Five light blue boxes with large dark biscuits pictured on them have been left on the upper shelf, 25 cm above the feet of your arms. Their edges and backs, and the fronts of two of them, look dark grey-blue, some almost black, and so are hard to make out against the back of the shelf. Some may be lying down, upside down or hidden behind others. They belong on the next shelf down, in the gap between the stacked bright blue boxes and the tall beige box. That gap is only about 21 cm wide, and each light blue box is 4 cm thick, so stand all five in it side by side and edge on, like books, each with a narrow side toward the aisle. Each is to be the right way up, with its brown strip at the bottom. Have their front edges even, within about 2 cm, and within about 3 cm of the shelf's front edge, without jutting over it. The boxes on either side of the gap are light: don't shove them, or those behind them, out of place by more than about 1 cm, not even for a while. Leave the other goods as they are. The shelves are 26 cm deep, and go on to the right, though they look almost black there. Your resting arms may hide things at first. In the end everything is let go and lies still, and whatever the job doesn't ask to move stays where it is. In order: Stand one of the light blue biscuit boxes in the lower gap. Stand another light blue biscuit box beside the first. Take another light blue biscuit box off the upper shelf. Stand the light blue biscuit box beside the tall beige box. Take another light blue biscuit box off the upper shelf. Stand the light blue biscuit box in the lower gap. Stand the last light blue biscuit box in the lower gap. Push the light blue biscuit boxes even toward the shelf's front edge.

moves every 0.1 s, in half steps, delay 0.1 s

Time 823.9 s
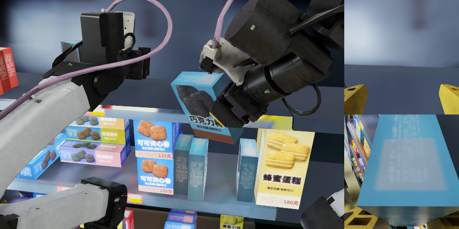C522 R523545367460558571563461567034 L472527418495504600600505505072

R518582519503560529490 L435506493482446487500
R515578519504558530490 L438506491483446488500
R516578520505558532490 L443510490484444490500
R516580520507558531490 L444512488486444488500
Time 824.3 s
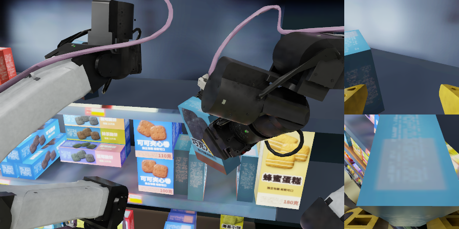C522 R523558367472558577580470552034 L465528417474513596597500526072

R519578521508556532490 L449512487487444490500
R522576521509554531490 L449512487489446493500
R526574523511554530490 L451514483492446493500
R529570526513552526490 L450518479492446493500
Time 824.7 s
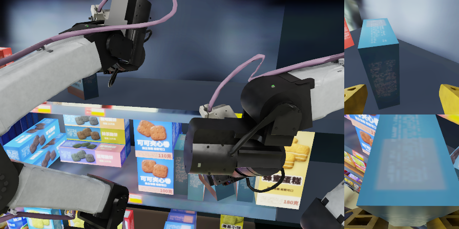C522 R524573368485557581594483529034 L459530417451521585587498550072

R531562532516552523490 L463512489495458497500
R533552535515548519490 L476506499494470499500
R532532533516536513490 L483500498496480501500
R528522531516530507490 L486494496497488503500
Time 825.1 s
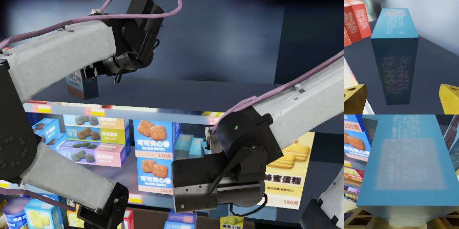C522 R525585370497556583600497505034 L456533418438526574576498565072

R525516531515526503490 L488492492500492503500
R528518531516524497490 L488494492498494504500
R528514529513520494490 L489494493498496504500
R530506525514514492490 L489494493498496504500
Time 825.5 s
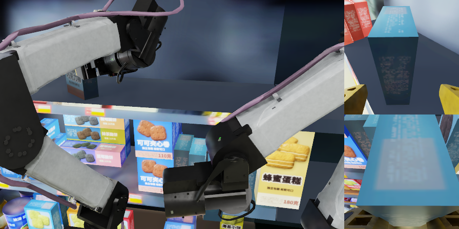C522 R525590373504555583599506491034 L455533418436527572574499567072

R532504523514510486490 L493494495
R534504524513510482490 L495494497
R536506525512510477490 L496496498
R536506525511510476490
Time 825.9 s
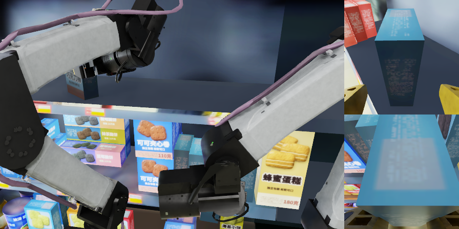C522 R525593375508555583598509485034 L454532418434526570573500568072

R533500522511506476490
R532494518511504478490
R531490516512502480490
R531488513512502480490
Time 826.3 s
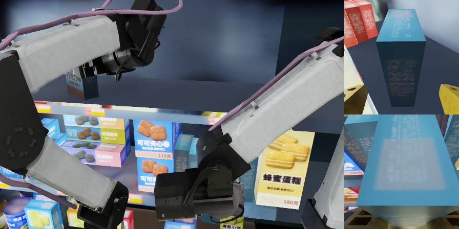C522 R525594376511555583598508482034 L454532418434526570573500568072

R531488513511500478490
R531488513511500478490
R530488512510500477490
R528492509506500479490
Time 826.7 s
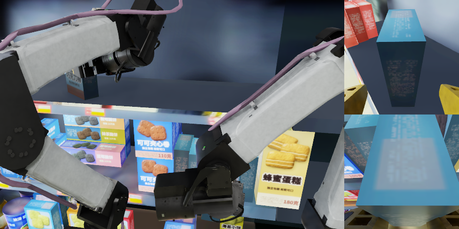C522 R526593377512552584598507481034 L454532417434526570573501568072

R521496504503498485490
R514498502501498492490
R507498499
hold
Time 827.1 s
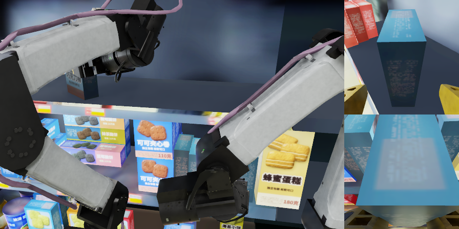C522 R529593378516549586598500481034 L454532417434526570573501568072

hold
hold
hold
hold
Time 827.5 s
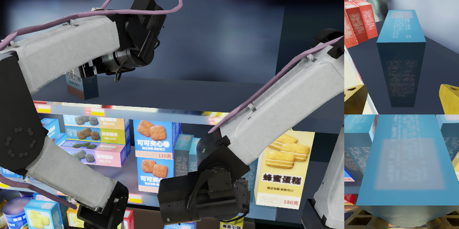C522 R529593378516549586598500482034 L454532417434526570573500568072

hold
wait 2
R496504514498496501490
R491504528500490503490
R496508547500492503490
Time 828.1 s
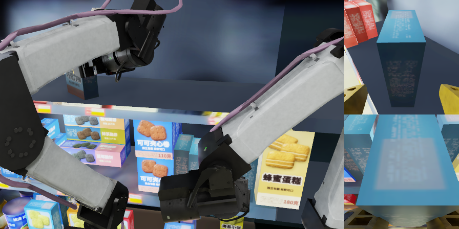C522 R530593379515550585598500483034 L454532418434526570573500568072

R496510555501492502490
R487508541501492502490
R482508538500490503490
R480506536499490506490
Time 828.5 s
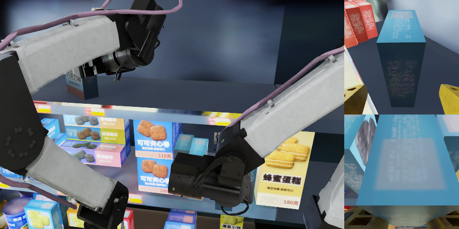C522 R533594386516550585599498483034 L454532418434526570573500568072

R485508538499492508490
R483508527498492510490
R481508518498494510490
R486508514499498508490
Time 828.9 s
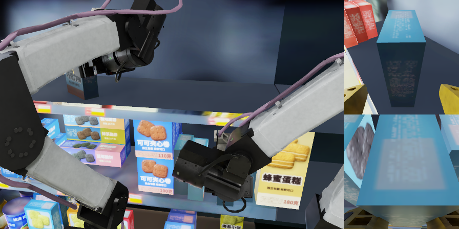C522 R534595390515550585599496484034 L454532418434526570573500568072

R493508513499500508490
R497510513499502508490
R497510513499502508490
R496508514499502508490
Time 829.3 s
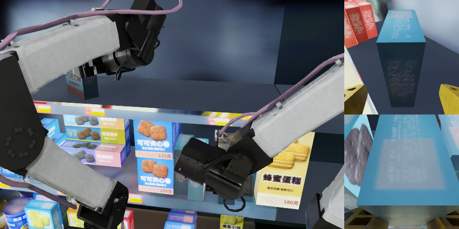C522 R535596392517549585598495483034 L454532418434526570573500568072

R493508511499502508490
R489506509499500511490
R485506504499498511490
R485506504499498511490
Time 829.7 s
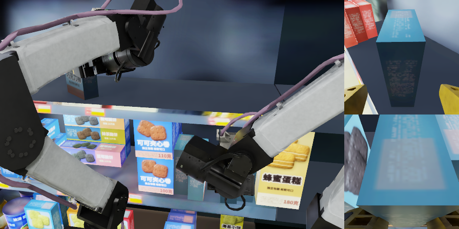C522 R537596393519549585598495481034 L454532418434526570573500568072

R484506503499498511490
R484504503499498511490
R486504501499498508490
R491502502499500506490
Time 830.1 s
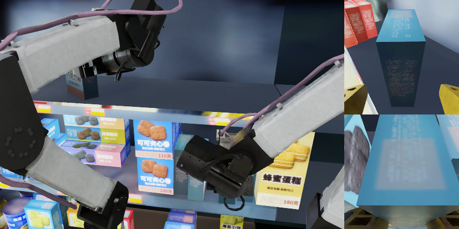C522 R536596394517550585598498482034 L454532418434526570573500568072

R496502501
hold
hold
hold
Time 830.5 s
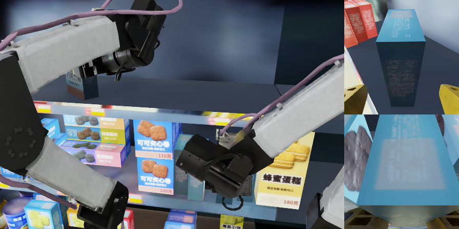C522 R535596394516550585598499482034 L454532418434526570573500568072

hold
R507502499
R513504497
R520504496
R523502494
R522498495
R520496496501498504490
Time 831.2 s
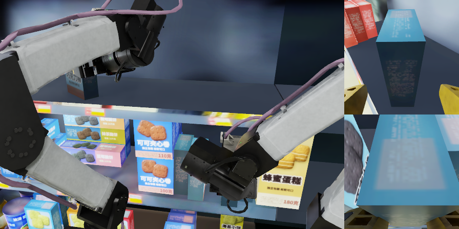C522 R538598393517551585598499481034 L454532418434526570573500568072

R514502499
R509506498501498502490
R504518499500498497490
R507526497497498493490
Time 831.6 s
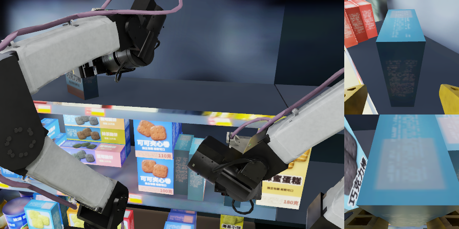C522 R540598393516550585598501481034 L454532418434526570573500568072

R507522497497498493529
R507514497498500494529
R506512495496500495520
R503506497
